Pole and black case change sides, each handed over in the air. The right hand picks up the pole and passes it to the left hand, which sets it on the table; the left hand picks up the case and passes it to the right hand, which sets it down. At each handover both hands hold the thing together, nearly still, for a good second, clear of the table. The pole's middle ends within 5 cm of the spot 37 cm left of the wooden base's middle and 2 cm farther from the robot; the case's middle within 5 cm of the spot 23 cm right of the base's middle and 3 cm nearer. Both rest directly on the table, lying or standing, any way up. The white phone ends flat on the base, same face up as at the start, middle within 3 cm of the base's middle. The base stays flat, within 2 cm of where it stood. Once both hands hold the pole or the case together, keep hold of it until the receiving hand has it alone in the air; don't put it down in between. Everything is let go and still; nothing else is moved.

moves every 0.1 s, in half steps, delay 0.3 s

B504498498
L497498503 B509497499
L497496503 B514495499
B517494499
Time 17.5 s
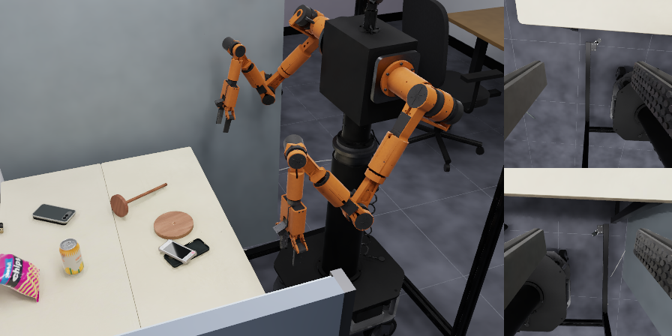C534 R474782733477596486461504592072e522764776 L532777540498600496460503592071e582751556 E500552

B518493499
B518493499
B518493500
B518493500
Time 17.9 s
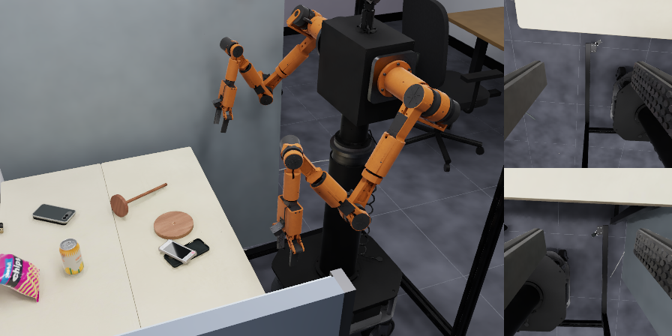C534 R471782732477596487461504592072e520764776 L529777539498600496460503592071e580751556 E500552

B518493499
B518493499
B518493500
B518493500
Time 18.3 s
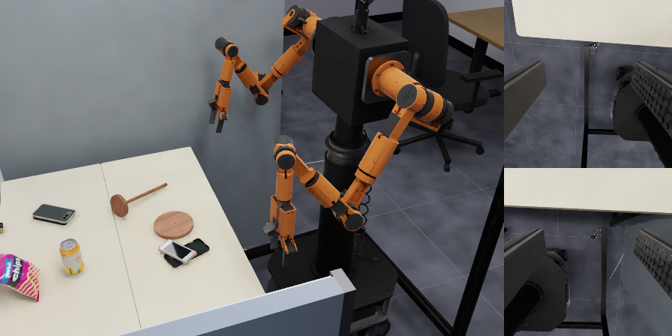C534 R467782732477596487461504592072e515764775 L524777539498600496460503592071e575751555 E500552

B518493499
B518493499
B518492500
B518492500
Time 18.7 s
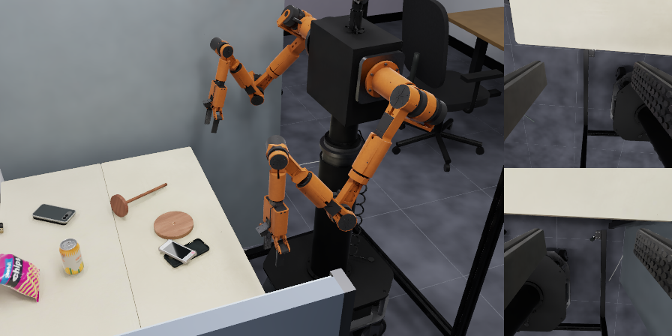C534 R462782732477596487461504592072e510764775 L519777539498600496460503592071e570751555 E500552

B519492500
B519493499
B519493499
B518493500
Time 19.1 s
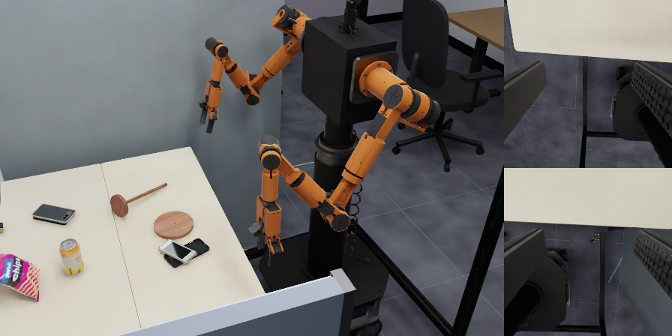C534 R457782732477596487461504592072e505764775 L514777539498600496460503592071e565751555 E500552

B518493500
B518493499
B518493499
B518493500
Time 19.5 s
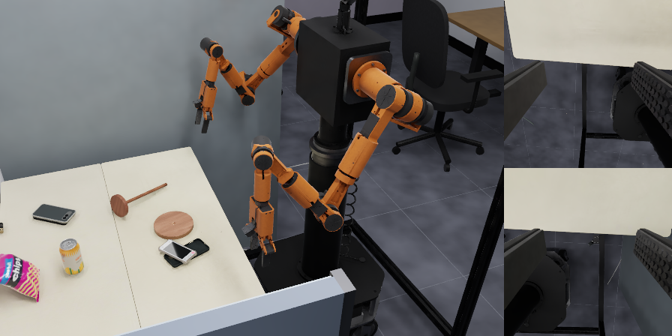C534 R452782732477596487461504592072e500764775 L509777538498600496460503592071e560751555 E500552

B518493500
B518493499
B518493499
B518493500
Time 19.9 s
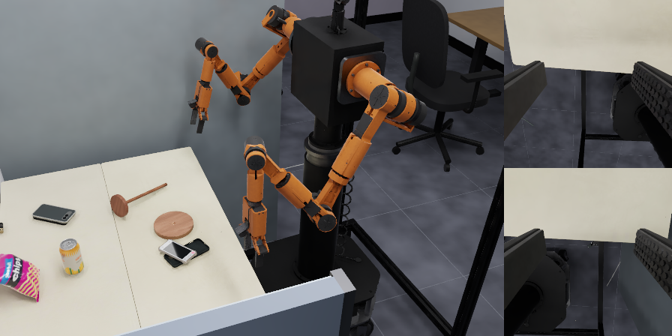C534 R447782731477596487461504592072e496764775 L505777538498600496460503592071e556751555 E500552

B518493500
B518493499
B518493499
B518493500
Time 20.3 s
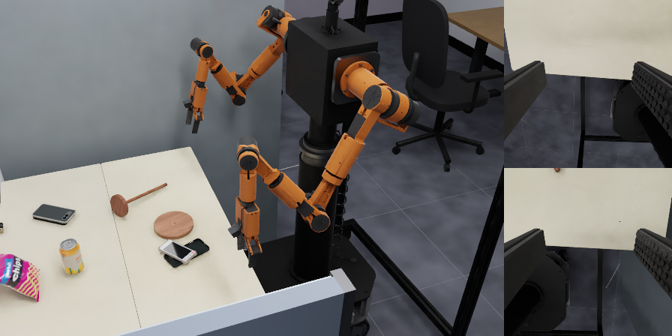C534 R443782731477596487461504592072e491764774 L500777538498600496460503592071e551751554 E500552

B518493500
B519492499
B519492499
B519492500
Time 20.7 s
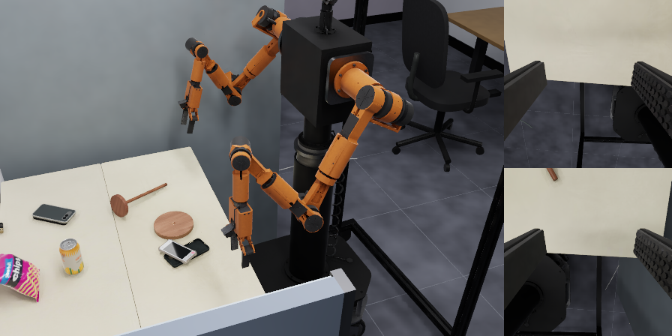C534 R438782731477596487461504592072e486764774 L495777538498600496460503592071e546751554 E500552

B518493500
B518493499
B518493499
B518493500
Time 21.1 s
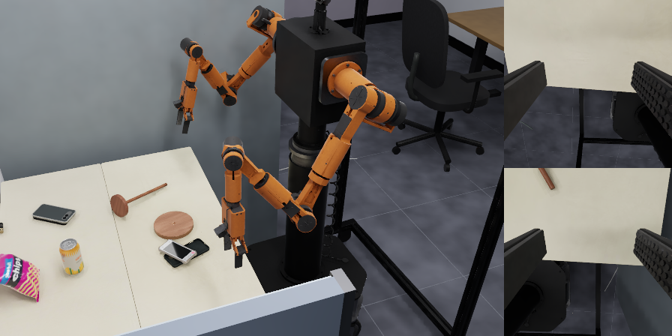C534 R433782731477596487461504592072e481764774 L490777538498600496460503592071e541751554 E500552

B518493500
B518493499
B518493499
B518493500
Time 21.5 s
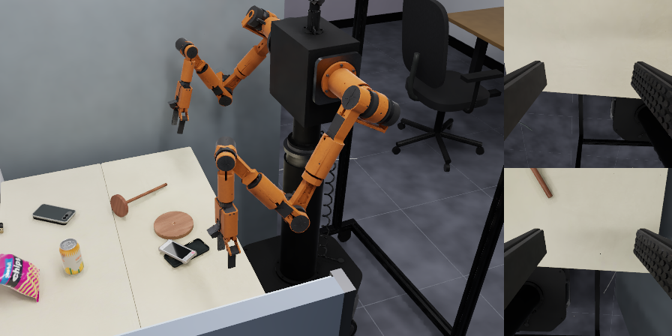C534 R428782730477596487461504592072e476764774 L485777537498600496460503592071e536751554 E500552

B518493500
B518493499
B518493499
B518493500
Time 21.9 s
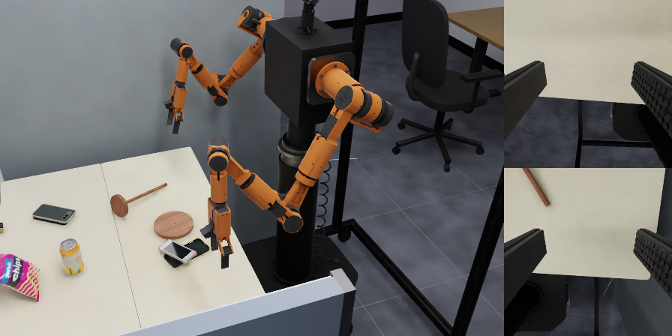C534 R423782730477596487461504592072e472764773 L481777537498600496460503592071e532751554 E500552

B518493500
B519493499
B519493499
B519492500
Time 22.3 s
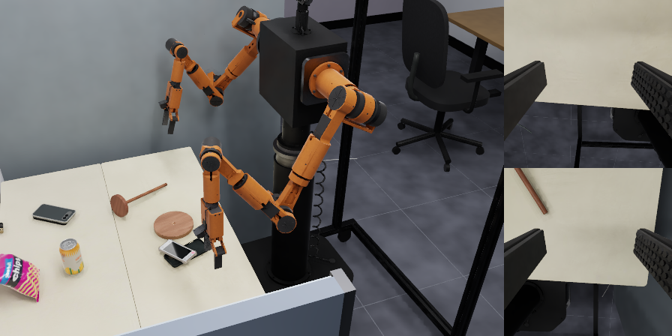C534 R419782730477596487461504592072e467764773 L476777537498600496460503592071e527751553 E500552

B518492500
B518492499
B518493499
B518493500
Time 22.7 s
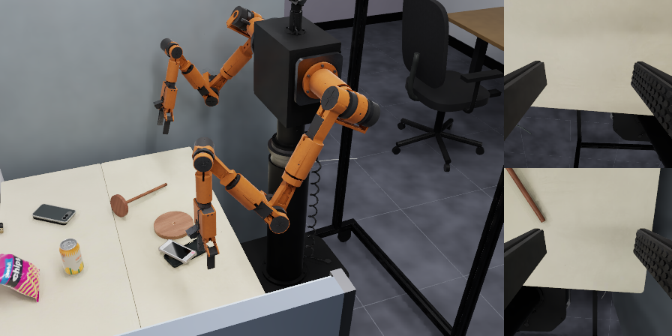C534 R414782730477596487461504592072e462764773 L471777537498600496460503592071e522751553 E500552

B514495500
B509496499
B505498499
hold
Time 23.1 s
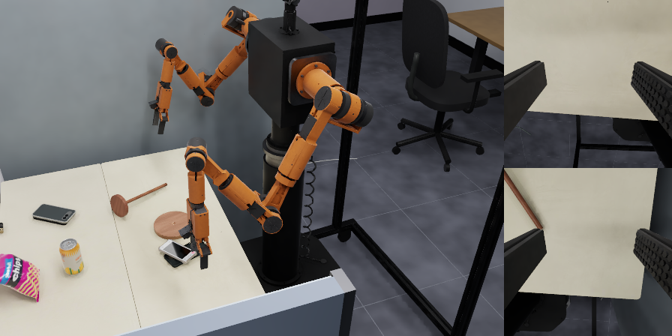C534 R409782730477596487461504592072e458764773 L466777537498600496460503592071e517751553 E500552

hold
hold
hold
L489508511500506500500e498502504
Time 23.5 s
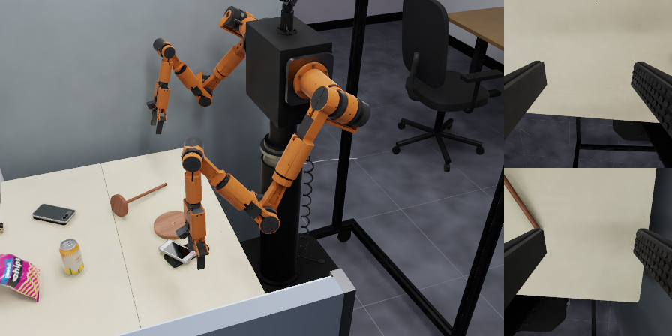C534 R407782729477596487461504592072e456764773 L464777536498600496460503592071e515751553 E500552

L462530541498526499500e495504511
L434556581499548497500e491506522
L418580620500564496500e487508531
L421600651502576496500e484508539
L438612673502580496500e487510542
L459612678503574497500e486510544
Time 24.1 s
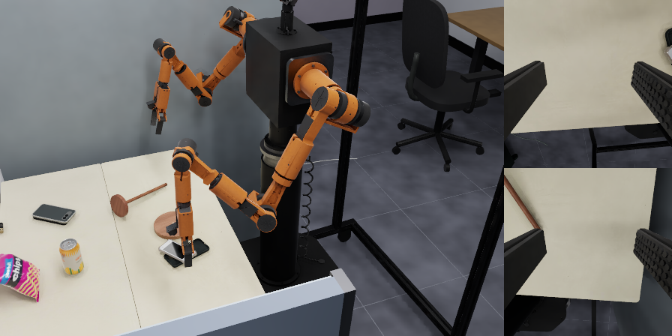C534 R407782729477596486461504592072e456764773 L454785549498600496485504599071e514751556 E500552

L480600658503566497500e488508540
L495578623503550499500e491504533
L504548575501530498500e494502519
L503516529501512498500e496500509
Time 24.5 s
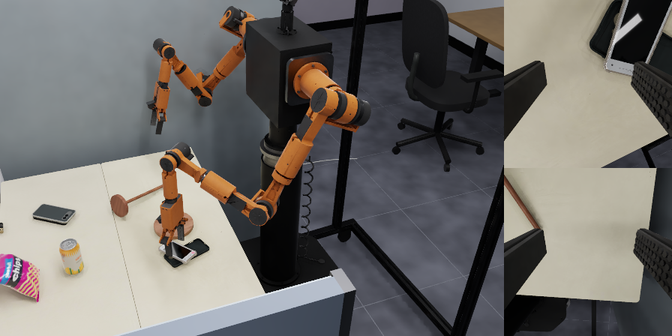C534 R407782729477596486461504592072e456764773 L442808585499600498542502591071e511753564 E500552

L502504505
hold
hold
hold
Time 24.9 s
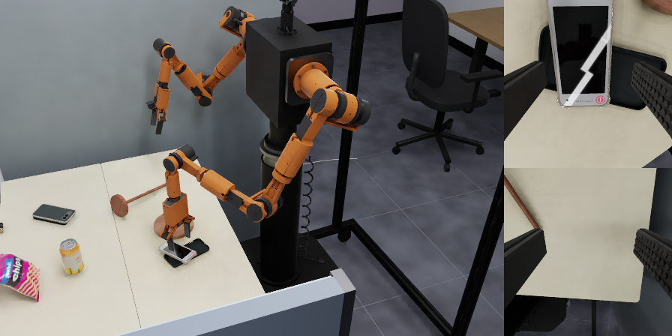C534 R407782729477596486461504592072e456764773 L443818599501600500559499581071e510754569 E500552

L494512500499498497500e493496506
L483534499499496493500e479488515
L482536501499498493500e478486517
L492518499e488492508
L498504499
hold
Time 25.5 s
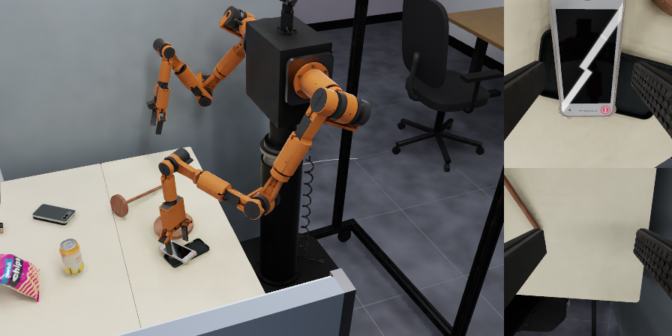C534 R407781729477596486461504592072e456764773 L441822598504600499558499582071e508753570 E500552

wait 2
L500502500497500501500
L503506499493500501500
L504508500
L502510501496500500500
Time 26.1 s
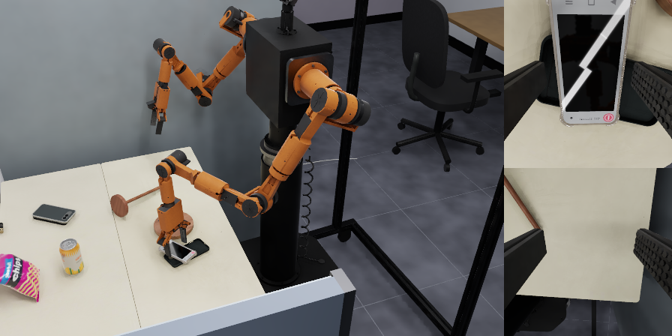C534 R407781729477596486461504592072e456764773 L440824599505600499557499582071e507752571 E500552

L500510500
L500508500
L501504498499500502475
L501500498499500502475
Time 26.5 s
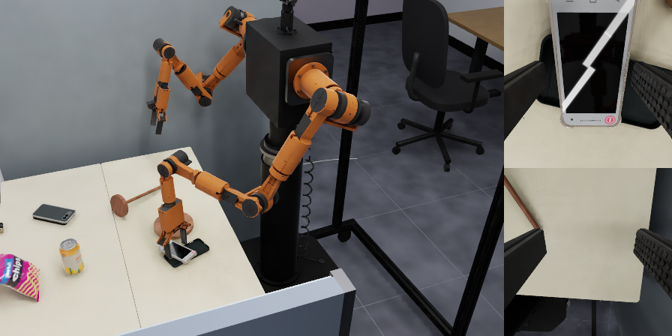C534 R407781729477596486461504592072e456764773 L440825598504600495557502582071e507753572 E500552

L500500500500500500483
L500500500500500500486
L500500500500500500485
L500500500500500500485
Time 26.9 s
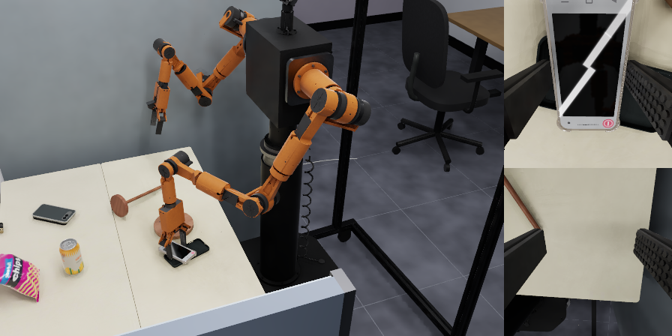C534 R407781729477596486461504592072e456764773 L440826599503600495558502582062e508753572 E500552

L500494500
L500490500
L500486500
L500482500
L500480500
L500480500
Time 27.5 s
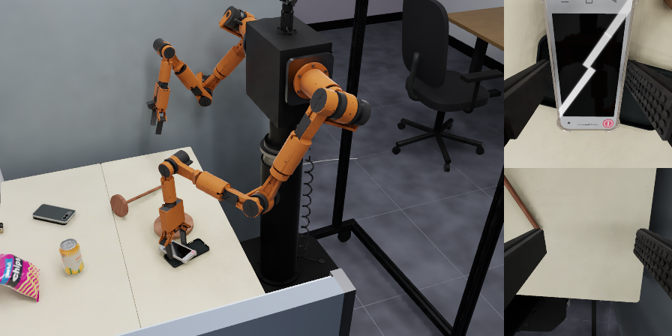C534 R407781729477596486461504592072e456764773 L440825599503600495558502582062e507753572 E500552

L500480500
L500480500
L500480500
L498480499
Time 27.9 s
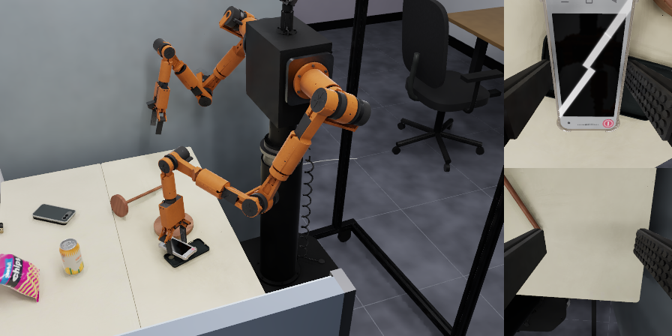C534 R407781729477596486461504592072e456764773 L441821599504600495558502582062e507752572 E500552

L498488499
hold
hold
hold
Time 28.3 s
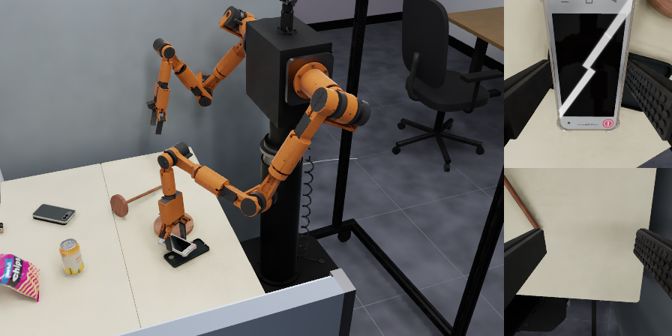C534 R407781729477596486461504592072e456764773 L441817598504600495558502582062e506751572 E500552

L500500506500498500490e498500504
L495504524500490500490e495498513
L489506543502478501490e488496525
L484506560503470503490e486494535
L483506573503466503490e483492543
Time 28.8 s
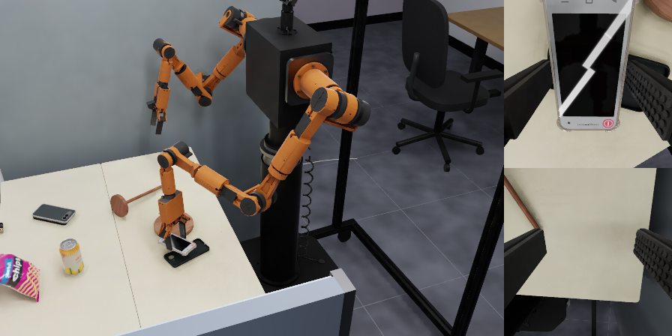C534 R407781729477596486461504592072e456764773 L440817599504600495556502583062e505751573 E500552

L482506581501462503490e480488550
L480504585501462503490e478486554
L482500586503462503490e481484553
L486500576503464503490e485486546
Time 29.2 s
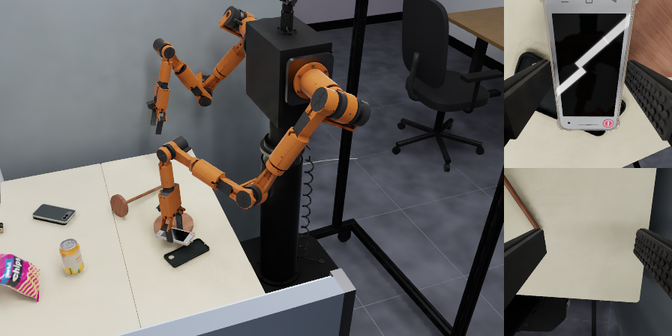C534 R407781729477596486461504592072e456764773 L437818613503600498533501594062e502750580 E500552

L489500565501470503490e488486540
L491498548501478503490e490488530
L495498528502488501490e495494517
L497498512e497496507
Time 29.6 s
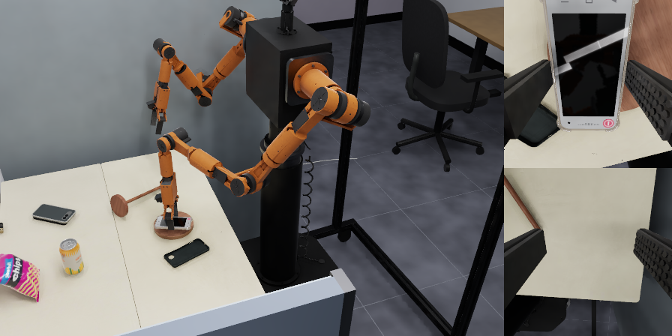C534 R407781729477596486461504592072e456764773 L434819630501600500504500600062e498747590 E500552

hold
hold
hold
hold
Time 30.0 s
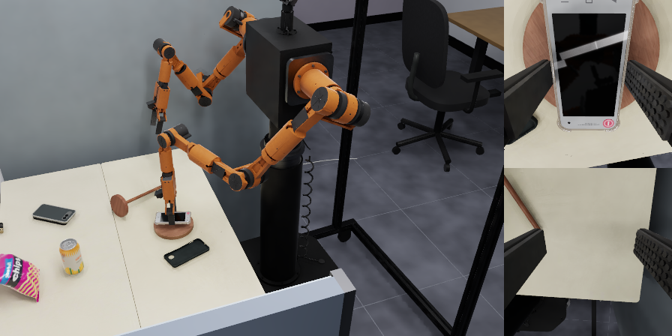C534 R407781729477596486461504592072e456764773 L433819635501600500496500600062e497745594 E500552

L500506500
L500510500
L501516503
L501520503
L502518501
L500516500498502499490
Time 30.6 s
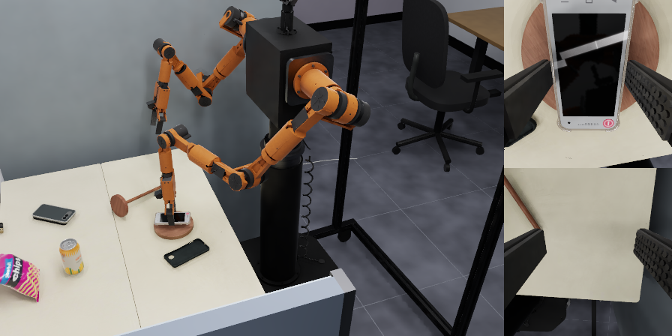C534 R407781729477596486461504592072e456764773 L432820635500600500496500600062e497745594 E500552

L500514500
L500512500
L500506500500500500514
L500500500500500500511
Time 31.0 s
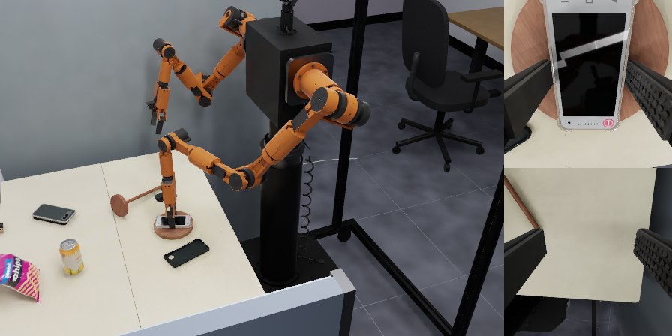C534 R407781729477596486461504592072e456764773 L433824636501600500496500600062e497746595 E500552

L500500500500500500509
hold
hold
hold
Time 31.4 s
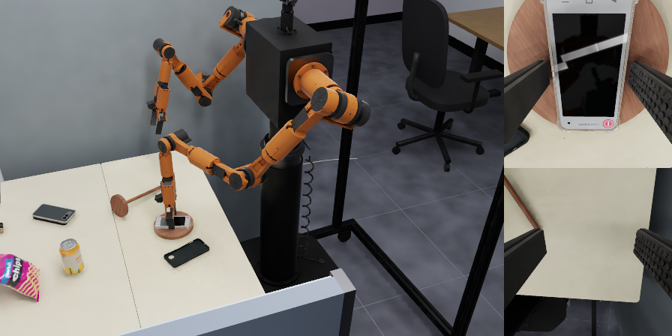C534 R407781729477596486461504592072e456764773 L432824636501600500497500600069e497745596 E500552

hold
L500494500
L500490500
L500484500
L500480500
L502480501
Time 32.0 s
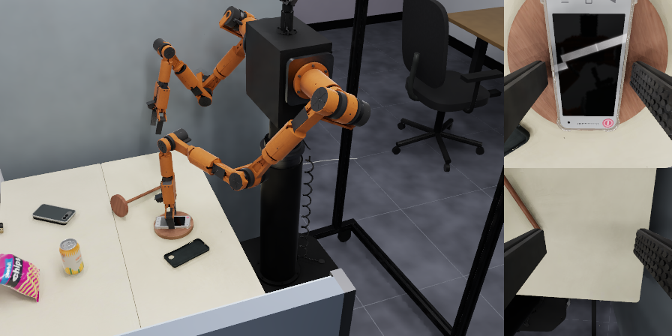C534 R407781729477596486461504592072e456764773 L432824636501600500497500600070e497745595 E500552

L502480501
L500480500
L500480500
L500488500
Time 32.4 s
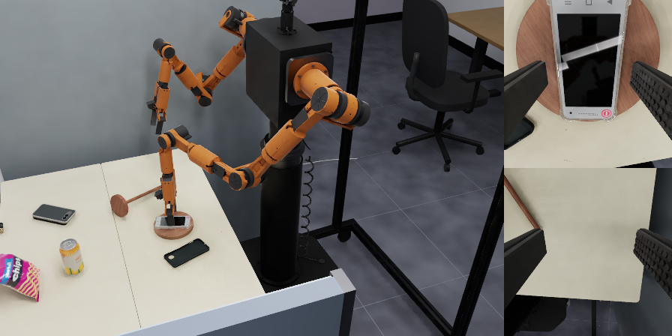C534 R407781729477596486461504592072e456764773 L433820636500600499497501600070e497745595 E500552

hold
hold
hold
L499496502501498503500e503504497
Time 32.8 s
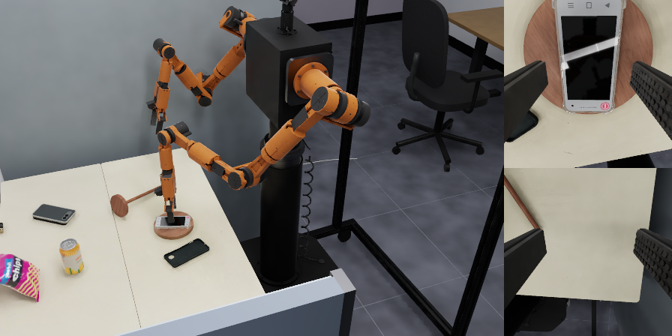C534 R407781729477596486461504592072e456764773 L432817636500600499497501600070e497745595 E500552

L500488504504494506500e510510491
L502478505508490507500e517518485
L504468506511484511500e523524481
L508458507514480514500e529530477
L514450503515480515500e535532473
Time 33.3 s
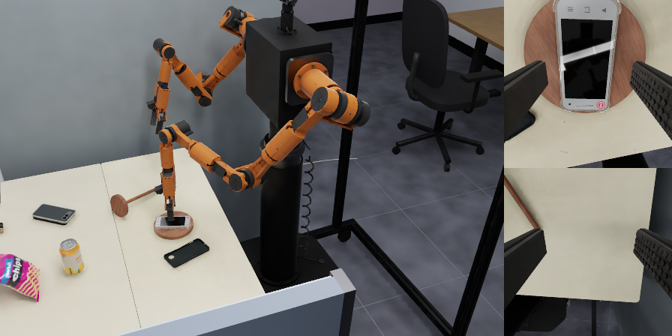C534 R407781729477596486461504592072e456764773 L432814637497600502494498600070e498746593 E500552

L519444497516478513500e537532472
L523442492518476514500e539532473
L524442488518476514500e542532472
L528448485517478511500e538526477
